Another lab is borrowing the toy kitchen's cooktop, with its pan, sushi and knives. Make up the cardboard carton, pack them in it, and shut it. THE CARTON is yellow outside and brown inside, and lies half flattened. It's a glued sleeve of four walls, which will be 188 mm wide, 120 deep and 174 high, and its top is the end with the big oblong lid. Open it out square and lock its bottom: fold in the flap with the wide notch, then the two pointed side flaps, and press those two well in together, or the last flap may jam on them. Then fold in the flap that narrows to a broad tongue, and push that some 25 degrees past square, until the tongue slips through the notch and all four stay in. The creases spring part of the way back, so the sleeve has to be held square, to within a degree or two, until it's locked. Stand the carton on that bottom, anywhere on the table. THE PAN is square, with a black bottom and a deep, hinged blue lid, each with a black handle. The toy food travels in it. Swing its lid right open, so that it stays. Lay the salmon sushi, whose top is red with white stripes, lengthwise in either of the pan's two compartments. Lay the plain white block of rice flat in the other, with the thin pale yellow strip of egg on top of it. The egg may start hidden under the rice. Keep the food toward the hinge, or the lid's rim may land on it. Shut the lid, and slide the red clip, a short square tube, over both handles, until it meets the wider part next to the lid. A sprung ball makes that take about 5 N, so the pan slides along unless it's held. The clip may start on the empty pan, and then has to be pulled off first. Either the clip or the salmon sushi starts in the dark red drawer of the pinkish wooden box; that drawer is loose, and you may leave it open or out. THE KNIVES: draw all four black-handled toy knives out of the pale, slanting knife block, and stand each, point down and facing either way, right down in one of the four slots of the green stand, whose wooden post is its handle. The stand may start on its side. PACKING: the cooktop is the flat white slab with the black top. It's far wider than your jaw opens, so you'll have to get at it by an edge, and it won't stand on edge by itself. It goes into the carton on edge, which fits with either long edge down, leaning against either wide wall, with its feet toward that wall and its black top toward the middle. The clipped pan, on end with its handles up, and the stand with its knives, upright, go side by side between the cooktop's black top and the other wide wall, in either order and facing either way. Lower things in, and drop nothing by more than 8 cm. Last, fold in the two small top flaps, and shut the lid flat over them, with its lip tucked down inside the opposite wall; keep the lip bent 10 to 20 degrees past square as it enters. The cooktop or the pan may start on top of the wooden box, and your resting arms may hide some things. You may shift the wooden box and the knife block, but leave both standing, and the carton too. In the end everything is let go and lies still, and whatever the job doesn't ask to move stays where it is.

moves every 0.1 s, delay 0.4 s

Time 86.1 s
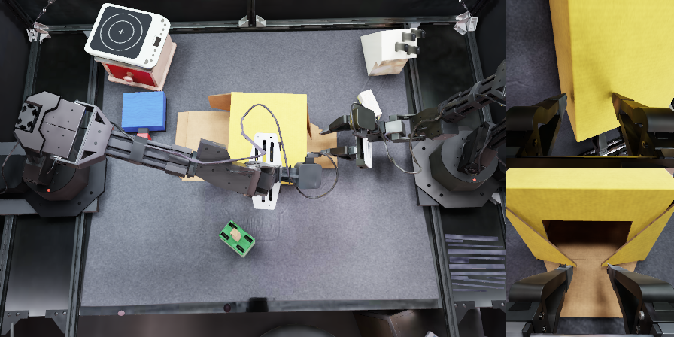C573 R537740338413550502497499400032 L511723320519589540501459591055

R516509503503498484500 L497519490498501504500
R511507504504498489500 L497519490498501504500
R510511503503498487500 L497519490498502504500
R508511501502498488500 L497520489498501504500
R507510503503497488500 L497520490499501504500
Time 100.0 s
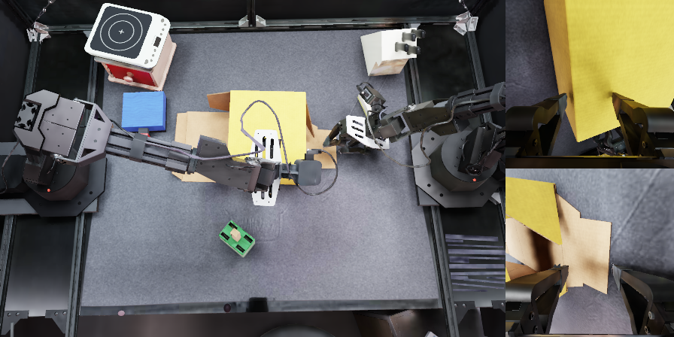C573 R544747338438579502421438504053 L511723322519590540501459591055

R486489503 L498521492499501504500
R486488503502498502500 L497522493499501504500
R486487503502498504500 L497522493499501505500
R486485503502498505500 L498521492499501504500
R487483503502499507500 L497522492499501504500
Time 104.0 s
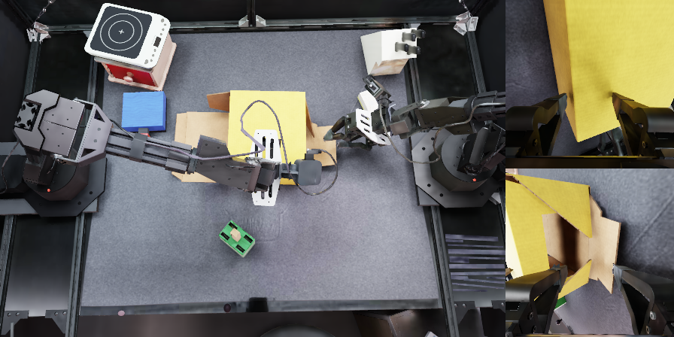C573 R542736339427568502432427501055 L511723322519590540501459591055

R514512495510489497484 L498522492498502504500
R514513495511489498489 L497522492499502505500
R513512496511489498486 L498521492499501504500
R513512496510490498491 L498522492498501504500
R514513496510490498495 L498522492498502504500
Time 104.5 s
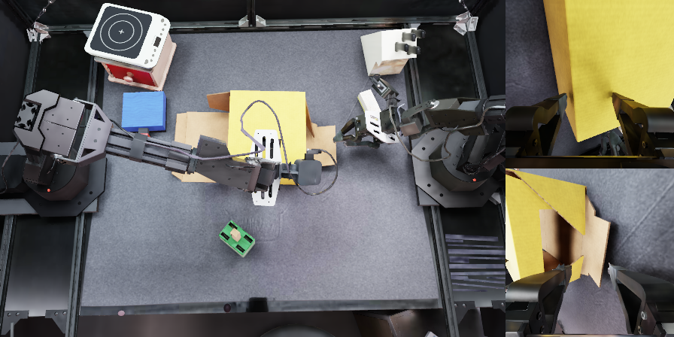C573 R547736338427568502432427491042 L511723322519590540501459591055

R514513495510490498500 L497522492499501505500
R511512496512489498491 L497523492499501505500
R509512497513488498491 L498522493498501504500
R508512497514487498488 L498522493499501504500
R508511498514487499492 L497522492499502505500
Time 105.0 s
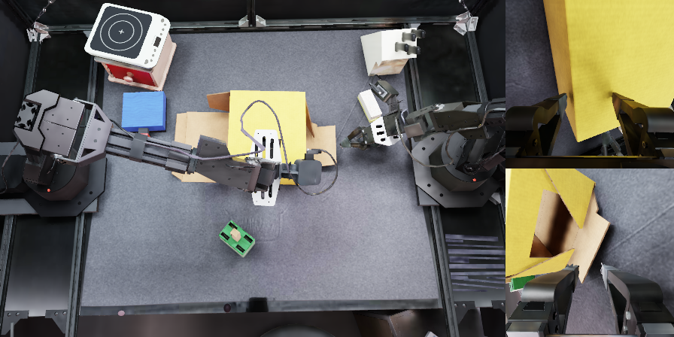C573 R550739337426567502437431463026 L511723322519590540501459591055

R508511499514488499491 L498521492498502504500
R508511498514488499495 L498522492499501504500
R508512497514488498494 L497523492499501505500
R508511498514488498500 L498522492499502504500
R507511498514487498500 L498522493499502504500
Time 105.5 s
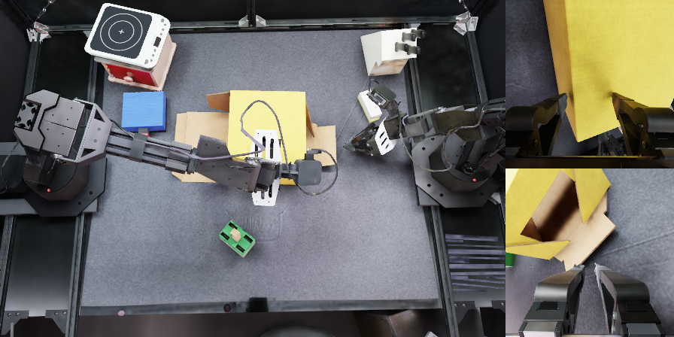C573 R551741337424565503450444434009 L511723322519590540501459591055

R507510498514487499500 L497522492499502505500
R508511497514488499500 L498521493498501504500
R508510497514488499500 L498521492498501504500
R508510497514488499500 L498522492498501504500
R509510497514487499500 L497522492499501504500
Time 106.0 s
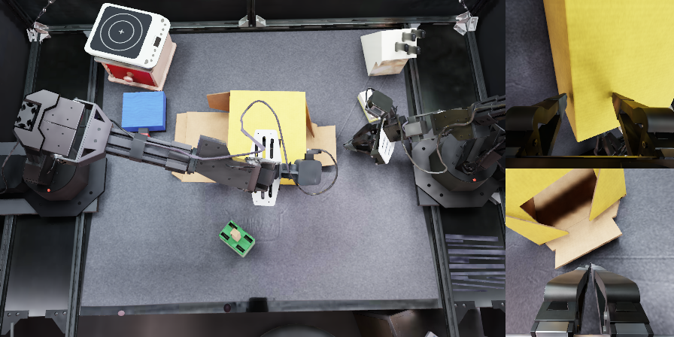C573 R552744338423563503468465412000 L511723322519590540501459591055

R509510497513488499500 L498522492499501504500
R508509497513488499500 L497522492499501505500
R508508496508493498500 L497523493499501505500
R507506496502498498500 L498522492498502504500
R508505495 L498522492498502504500
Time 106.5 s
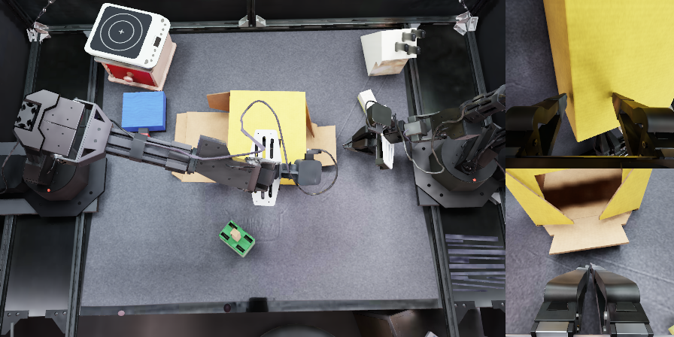C573 R552746338421561502490490401000 L511723322519590540501459591055

R508505494497500498500 L498522493499501504500
R507504494497500498500 L497522493499501504500
R508504495498501498500 L498521492498501504500
R506503496 L498522491498502504500
R504502498 L497522492499502505500
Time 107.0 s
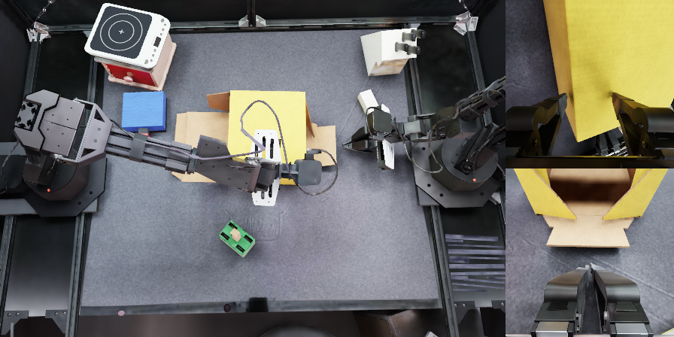C573 R552748339420560502499501400000 L511723322519590540501459591055

R502501498 L498521492498501504500
R500500498 L498522492499501504500
L498521492498501504500
L498522492498502504500
L497522492499501504500
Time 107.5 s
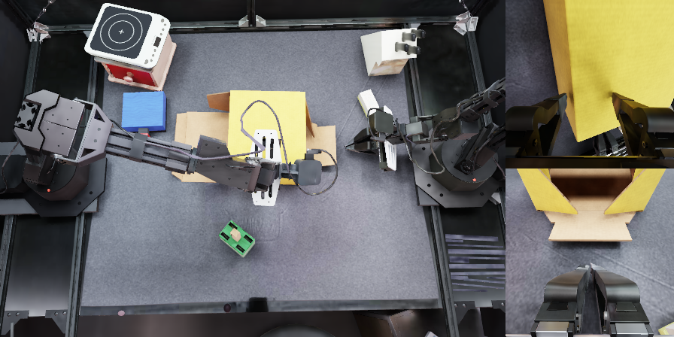C573 R554748338421561502497500400000 L511723322519590540501459591055

L498521492499501504500
R493500500500500503500 L497522492499501505500
R486499501500500505500 L498522492499502504500
R482498501500500507500 L498522493499501504500
R478497504501500508500 L498521492499501504500
R480490504502499510500 L498522492498502504500
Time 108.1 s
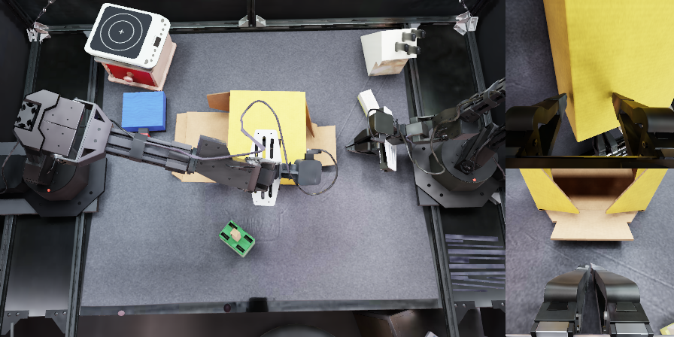C573 R554749338421561501498499400000 L511723322519590540501459591055

R483484504502500511500 L498522492498502504500
R483480505502500514500 L497522491499502504500
R482480505502500516500 L498521493499501504500
R481481505502500517500 L498521493499501504500
R480481506502501518500 L498523493499501505500
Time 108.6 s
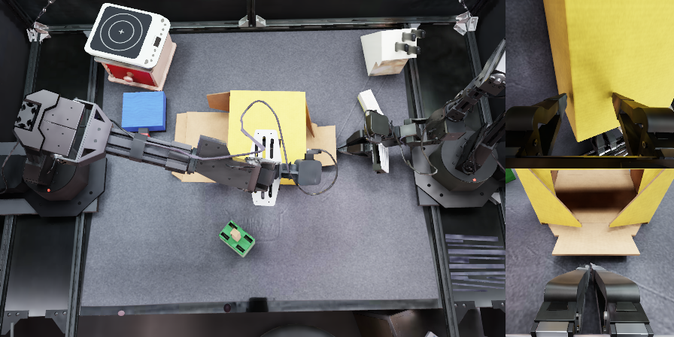C573 R548747337416554500498498400000 L511723322519590540501459591055

R479483506502501516500 L498521493499501504500
R475482506503501515500 L498522493499501504500
R474484505503500513500 L498522493499501504500
R475486504503499511500 L498521493499502504500
R475490504503500509500 L498522493499501504500
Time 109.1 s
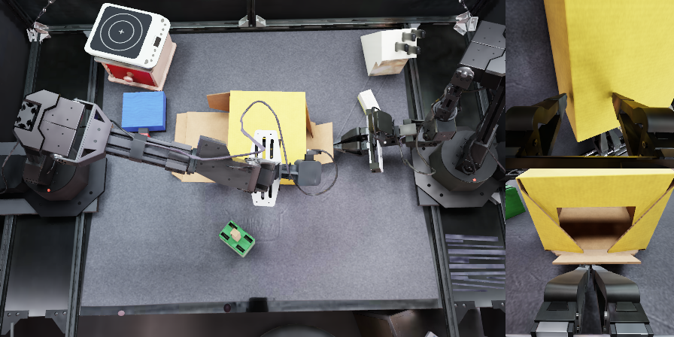C573 R542741337406535500498497400000 L511723322519590540501459591055

R474493503502500507500 L498521492499502504500
R476495503501500505500 L498523493499502505500
R480496503501500504500 L498522493499501504500
R483498503 L498522493498501504500
R483499503 L498521492499502504500
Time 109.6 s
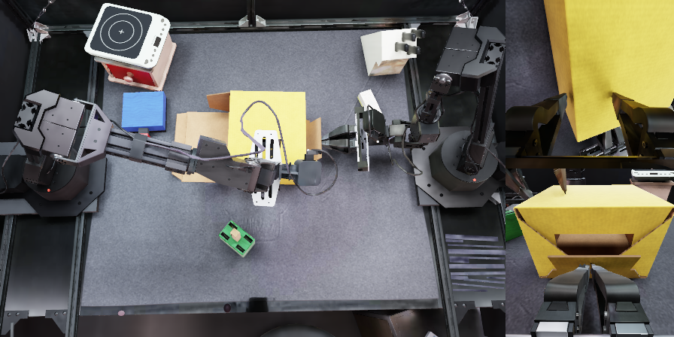C573 R533736337402521501498498400000 L511723322519590540501459591055

R482499503 L498521492498501504500
R482500503 L498522493498501504500
R483501502 L498522493499501504500
R482502502 L497522493499501505500
R482503502 L497522493499501505500
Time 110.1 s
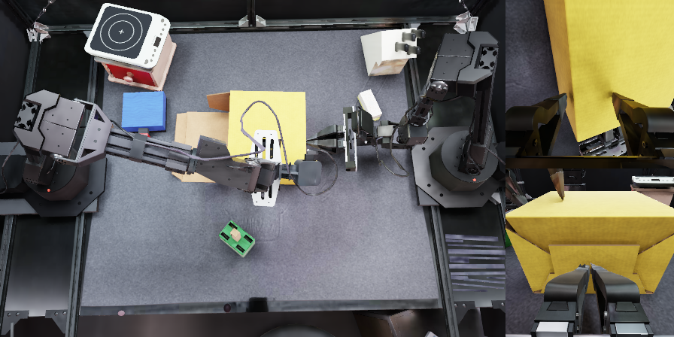C573 R526736338402518501498499400000 L511723322519590540501459591055

R483504502 L498522493499501504500
R487502502 L498521493498501504500
R491500502 L498522494499501504500
R505497501500500499500 L498522493499501504500
R516496500 L498522493499501504500
